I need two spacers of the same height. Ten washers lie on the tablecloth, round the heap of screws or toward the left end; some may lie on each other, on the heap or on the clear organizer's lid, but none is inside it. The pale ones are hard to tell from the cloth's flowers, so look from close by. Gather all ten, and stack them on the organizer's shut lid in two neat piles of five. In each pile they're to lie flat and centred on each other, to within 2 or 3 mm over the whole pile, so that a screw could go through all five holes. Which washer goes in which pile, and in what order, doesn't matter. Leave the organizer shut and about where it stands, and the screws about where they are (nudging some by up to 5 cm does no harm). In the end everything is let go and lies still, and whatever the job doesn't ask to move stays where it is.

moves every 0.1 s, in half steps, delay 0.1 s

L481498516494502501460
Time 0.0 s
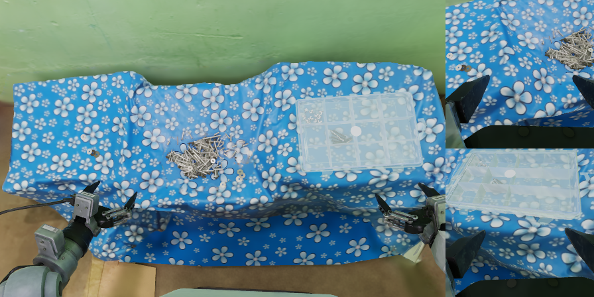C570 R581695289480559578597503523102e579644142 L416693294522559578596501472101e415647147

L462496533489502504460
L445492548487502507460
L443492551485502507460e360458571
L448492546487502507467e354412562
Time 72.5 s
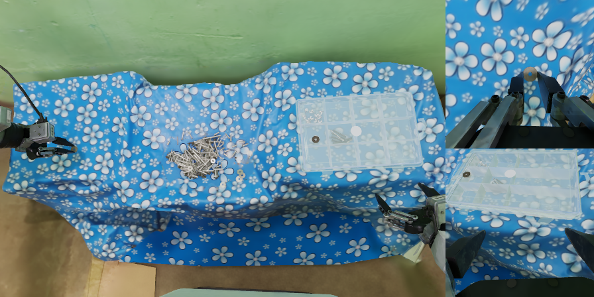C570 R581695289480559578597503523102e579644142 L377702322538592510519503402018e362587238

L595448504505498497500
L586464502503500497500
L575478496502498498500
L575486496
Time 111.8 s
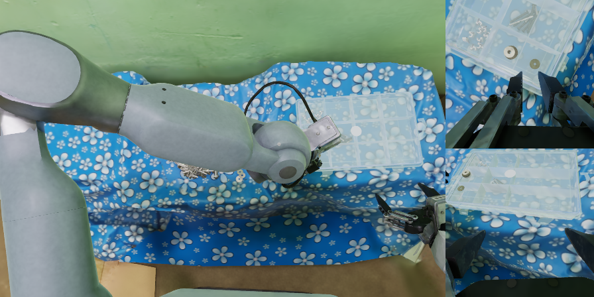C570 R581695289480559578597503523102e579644142 L534694312534590527545509411021e430582301

L429496501500504502500
L429502501500504502500e453460473
L428508499501504504500e463454471
L424508506503504505500
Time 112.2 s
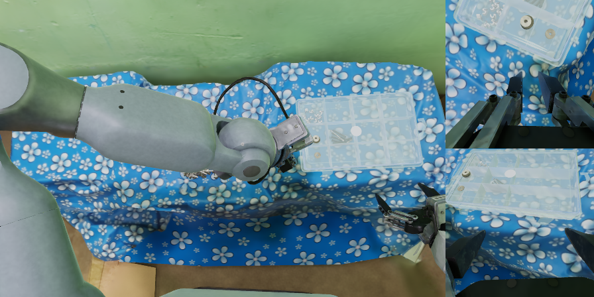C570 R581695289480559578597503523102e579644142 L520693312534590526542510410021e418577296

L425510504
L427512501498504502500e457472470
L429512501e467464468
L426512506503504503500
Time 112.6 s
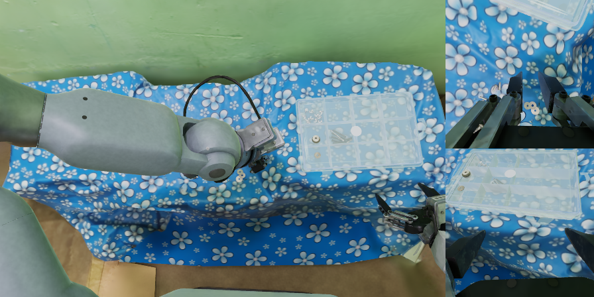C570 R581695289480559578597503523102e579644142 L506696313533591525539511409021e409573290

L423516504
L429518501498502502500
L431524502499502504500e472488475
L433530504501504504500e479490480
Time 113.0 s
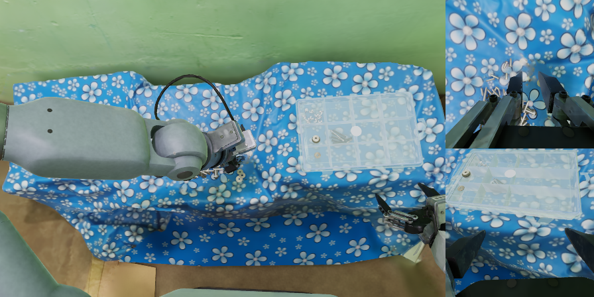C570 R581695289480559578597503523102e579644142 L491699314532591525536513408021e400571284

L433532504
L437536503500502502500
L446538505
L456536503498500502500
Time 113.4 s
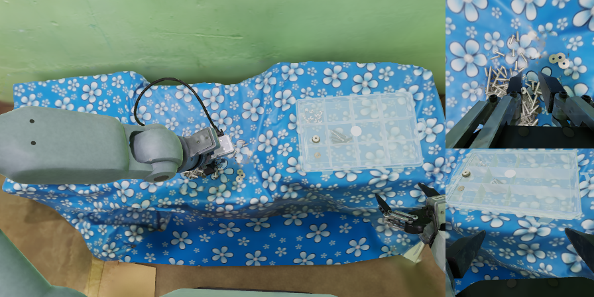C570 R581695289480559578597503523102e579644142 L479706314532591525533514407021e395571281

L464530502
L480516502500500502500
L484514501
L486514503
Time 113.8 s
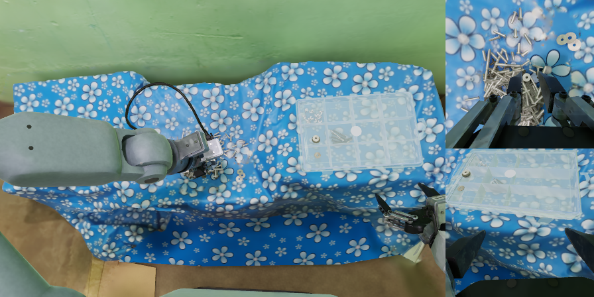C570 R581695289480559578597503523102e579644142 L473711314531592525532515406021e393573280

L484516501500502500500
L486514503
L488512502
L490510502
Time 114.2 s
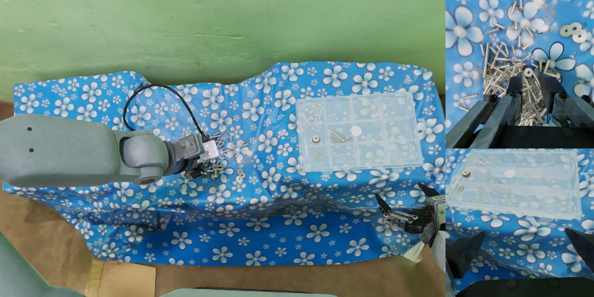C570 R581695289480559578597503523102e579644142 L471714314531592525531515406021e392574280

L490508502
L490508502
L492508502
L494506501
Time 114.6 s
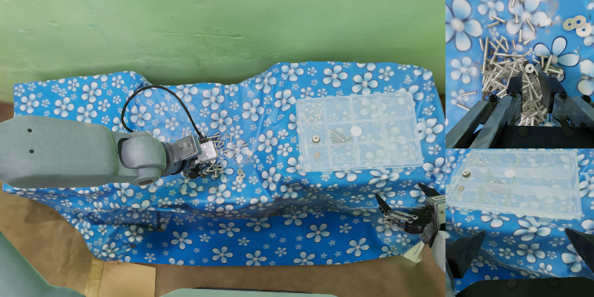C570 R581695289480559578597503523102e579644142 L469715314531592525531515406021e392575280

L497502503
hold
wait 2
L503504503
L505506505498500500500
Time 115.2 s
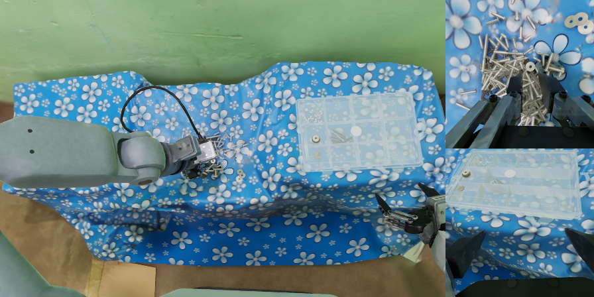C570 R581695289480559578597503523102e579644142 L469716315531592525531515406021e392575281

L509508504
L509508506498500500500
L507508505496500499500
L507508505
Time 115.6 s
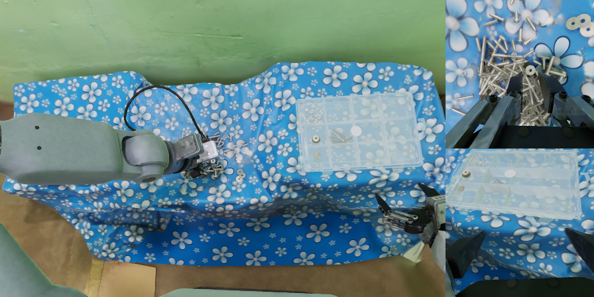C570 R581695289480559578597503523102e579644142 L470718315531592523531513406021e393576282

L505508505
L505506503
L503504503
L500504502
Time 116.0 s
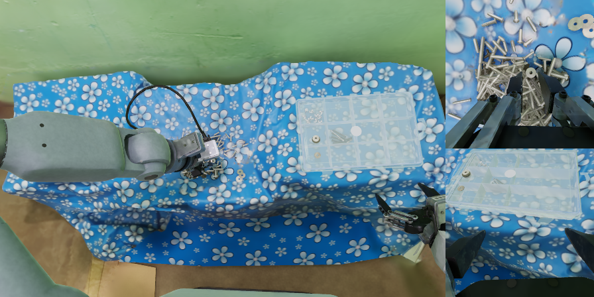C570 R581695289480559578597503523102e579644142 L471719316531592522531512406021e394578283

L500506500
L498506500
L496508501
L500500500
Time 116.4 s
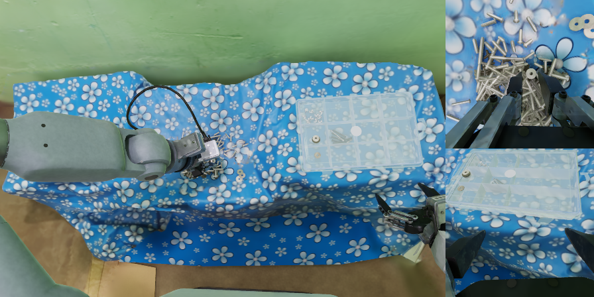C570 R581695289480559578597503523102e579644142 L471720316532592522531512406020e394578284

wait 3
L498502498
L496506499
L496504499500500500489
L496504499500500500489
L495504497500500500493
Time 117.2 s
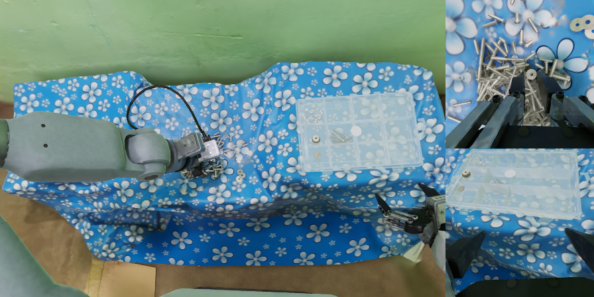C570 R581695289480559578597503523102e579644142 L471720316532592523531512406015e394578284

L496504499
L496504499
L496504499
L496504499
L496504499
L496504499
L496504499
L496504499
L496504499
L496504499
L496504499
L497490497
L497476495
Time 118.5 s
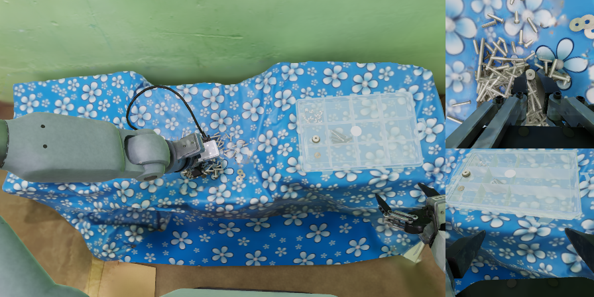C570 R581695289480559578597503523102e579644142 L471720316532592523531512406013e394578283

L518458496500498500500
L534448497500496498500
L559436498502498498500
L571432495502496498500
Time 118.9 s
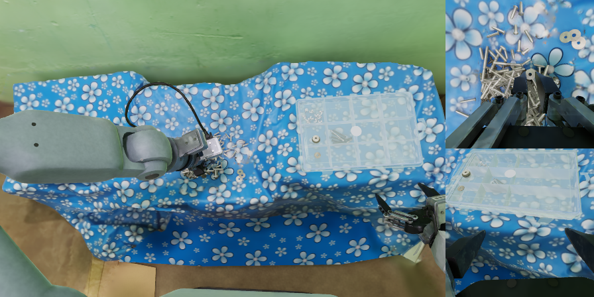C570 R581695289480559578597503523102e579644142 L474712315531592523533511406013e394574282

L586434492501496496500
L590440491501496496500
L586456492
L578468494502498498500
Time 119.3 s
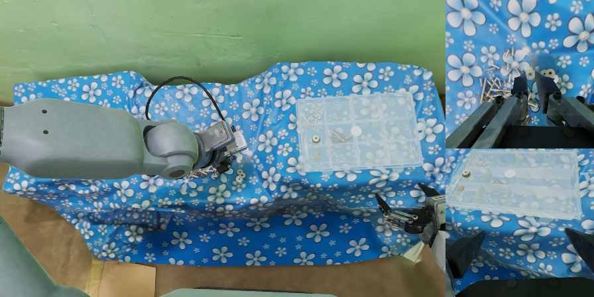C570 R581695289480559578597503523102e579644142 L490701313532592524538511408013e401570284

L566478492
L568482494500498498500
L573484495499496496500e564488523
L569484496e562486522
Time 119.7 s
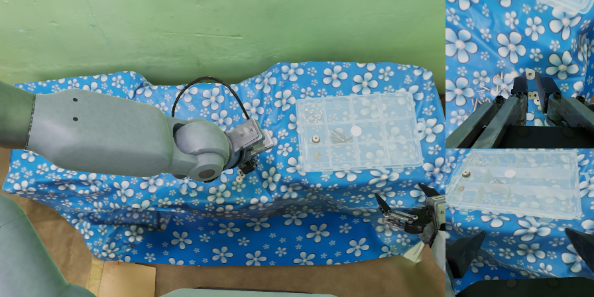C570 R581695289480559578597503523102e579644142 L504697312532592524541509409013e411569289

L565484498502498500500
L573486497502496498500
L570488493501498496500
L564494495502496498500
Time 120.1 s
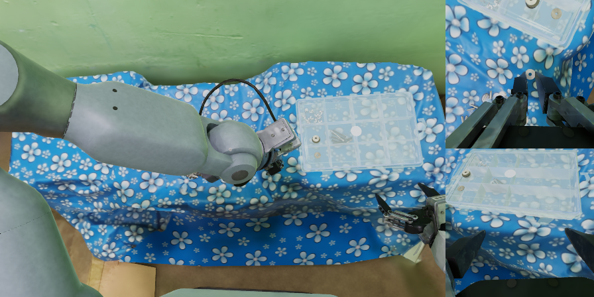C570 R581695289480559578597503523102e579644142 L517694310533591525543509410013e423568294

L558500496
L554502495500498498500e527536521
L542502497e510542518
L530500496
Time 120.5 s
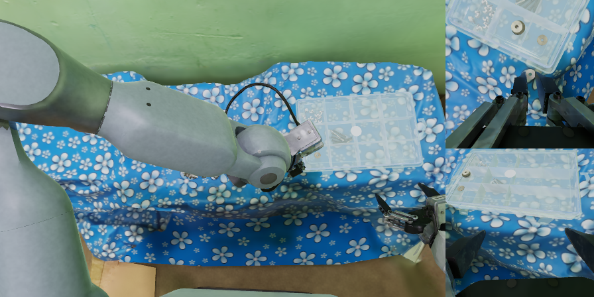C570 R581695289480559578597503523102e579644142 L527695310532591527546510412013e431571297

L522504495
L518508498500498498500
L518510496e502532512
L514508499e496534511
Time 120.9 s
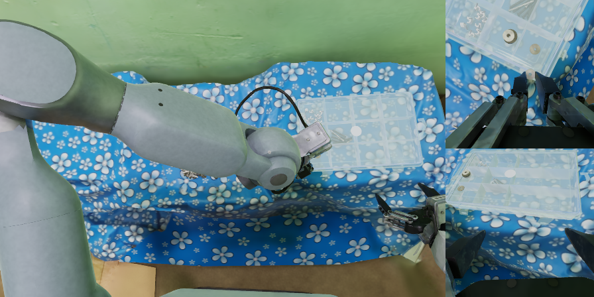C570 R581695289480559578597503523102e579644142 L531696309533591526546509412013e433576299

L514506499
L512504499
L512504499
L512506499e501524506
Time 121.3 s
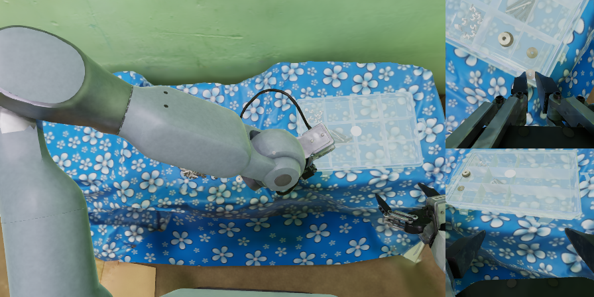C570 R581695289480559578597503523102e579644142 L533698309533591526547508412013e433580301

L510502500e495526507
L506500499
L504498501
L502498502
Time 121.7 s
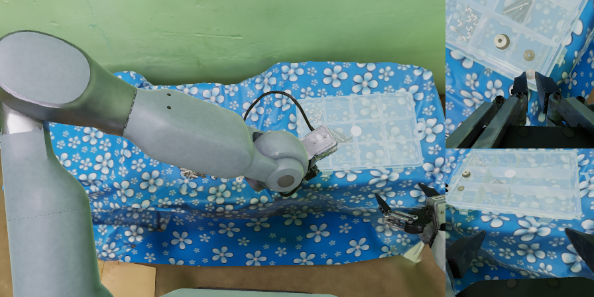C570 R581695289480559578597503523102e579644142 L535699308533591526547508412013e433583301

L502496502
L502496502
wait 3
L509500506502498498500
L514502509
L518504506
L515504505
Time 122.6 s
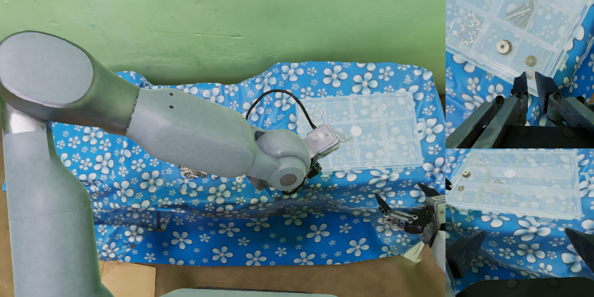C570 R581695289480559578597503523102e579644142 L536699310534590527548509413013e434584302

L513504503e503520505
L511504504e499522504
L513504503
L511502506502500498500
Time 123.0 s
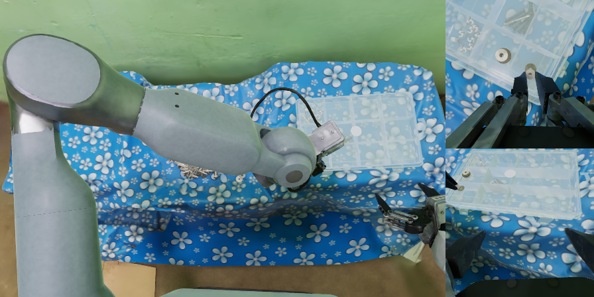C570 R581695289480559578597503523102e579644142 L539699311534590527548509412013e435587302

L509502502
L503502497
L503502497
L503502495
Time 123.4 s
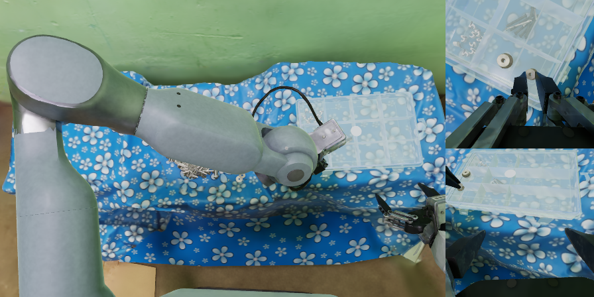C570 R581695289480559578597503523102e579644142 L540699312535590528548509413013e436587303

L501502496
L501502496
L501502496
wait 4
L500500500500500500505
L500500500500500500505
hold
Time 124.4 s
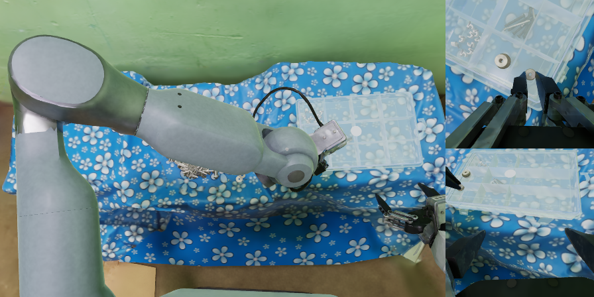C570 R581695289480559578597503523102e579644142 L540699312535590528548509412014e436588303

hold
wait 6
L500490500500500500508
L500482498500500500508
L479470498498484500505
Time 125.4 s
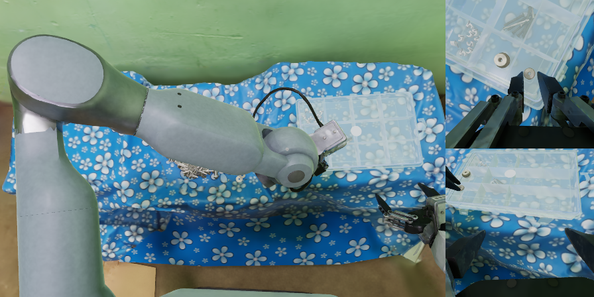C570 R581695289480559578597503523102e579644142 L540699311535590527548508412021e435587302

L459464499494470499500
L450472494493466497500
L441486494495464497500
L438500489493466497500e450526496
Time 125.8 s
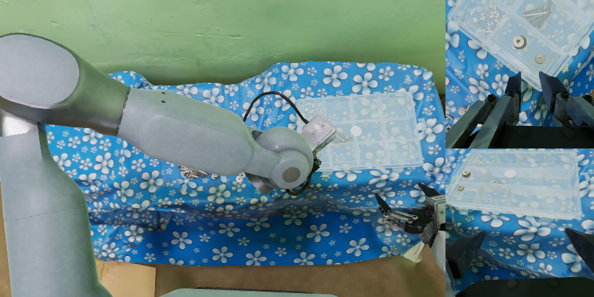C570 R581695289480559578597503523102e579644142 L531694311529591531566505425023e430585301

L438504489491466498500e450534496
L440512486491464498500
L442512488493464497500
L440518488491464498500
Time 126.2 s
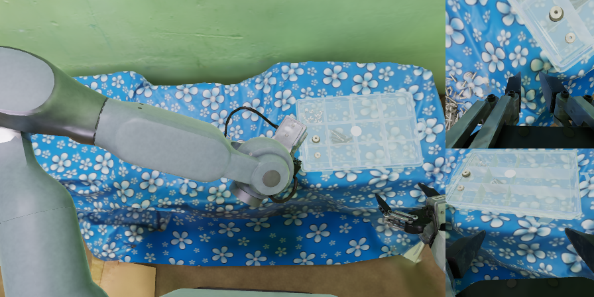C570 R581695289480559578597503523102e579644142 L518695309521592533583500445023e421590300

L439524490492464500500e460540492
L441530490492464500500e461548492
L448532486491464498500
L449536490491464498500
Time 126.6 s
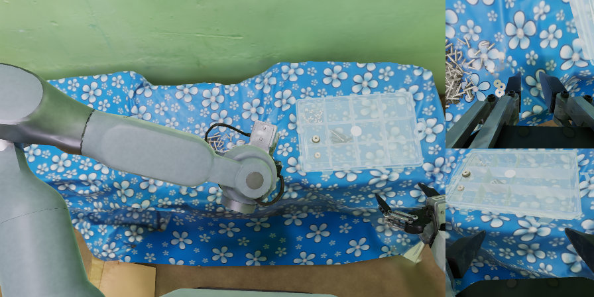C570 R581695289480559578597503523102e579644142 L505700307513594533595497470023e413597299

L451542490491464498500
L470528492496480499500
L476526495496482501500
L475528499496478499500
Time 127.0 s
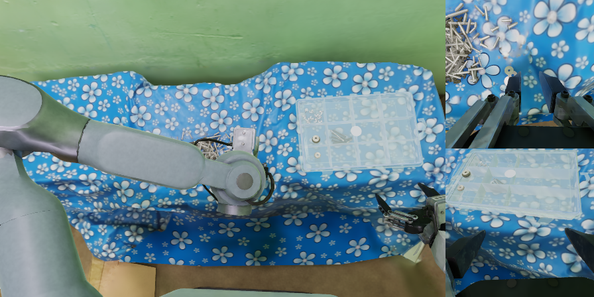C570 R581695289480559578597503523102e579644142 L498707306508595531599495490023e409602297

L473530498494478499500
L484520499496486501500
L488516501498490500500
L488516501498488498500
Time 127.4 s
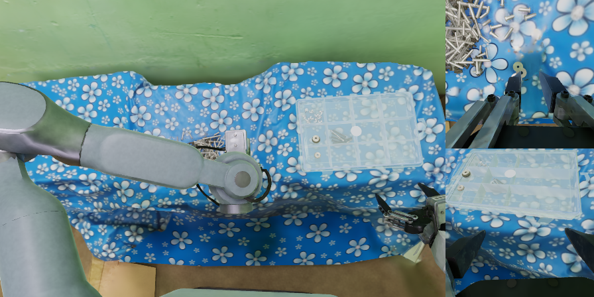C570 R581695289480559578597503523102e579644142 L494711305504596529600495503023e408606297

L487518499498488498500
L490514500498490500500
L492512502498492500500
L494510501500494500500
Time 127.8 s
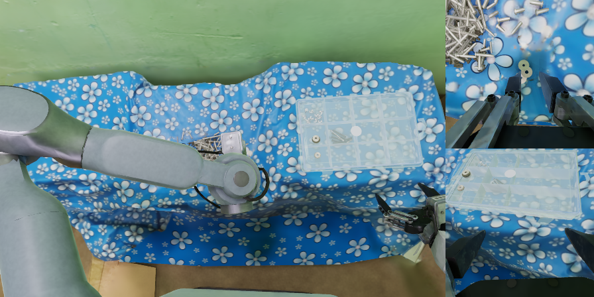C570 R581695289480559578597503523102e579644142 L492714305502596528599495510023e407608296

L494510501500494500500
L492510502498494500500
L494508501
L497504503
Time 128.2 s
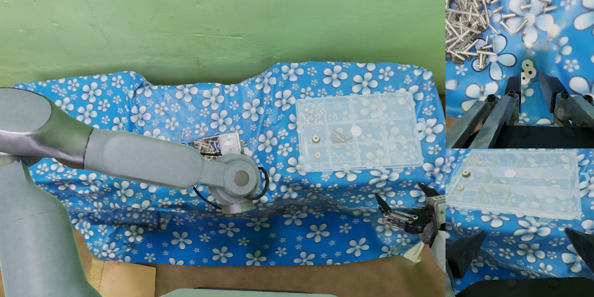C570 R581695289480559578597503523102e579644142 L490716304501596527599495514023e407609296

hold
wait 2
L499504506502498498500
L498506509
L495508507500498498500
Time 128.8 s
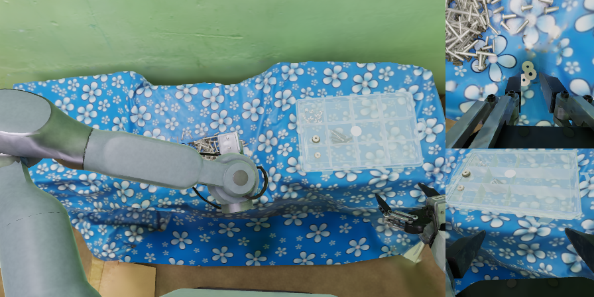C570 R581695289480559578597503523102e579644142 L490717305502596527599494515023e407610296

L498508509501498496500
L496510509
L495510507
L498508509500500498500
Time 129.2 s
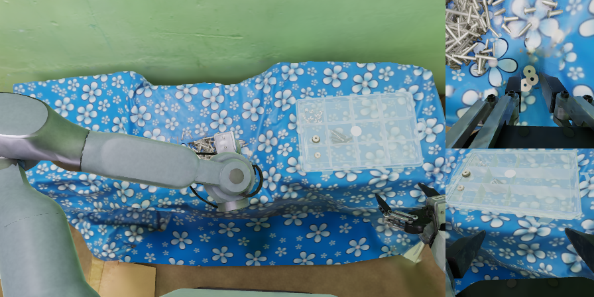C570 R581695289480559578597503523102e579644142 L490719306503596528598492516023e405611295

L499508506
L498508502
L500506498
L502504498
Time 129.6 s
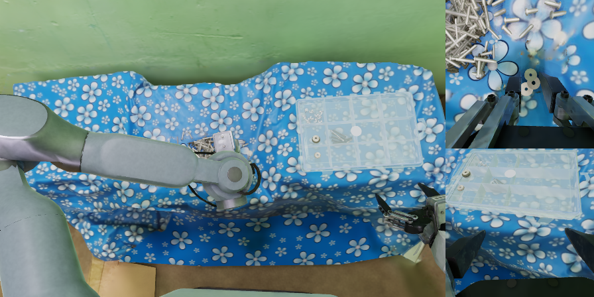C570 R581695289480559578597503523102e579644142 L489720307504596527598491516023e404612294

L502506498
L503506497
L503506495
L500500500
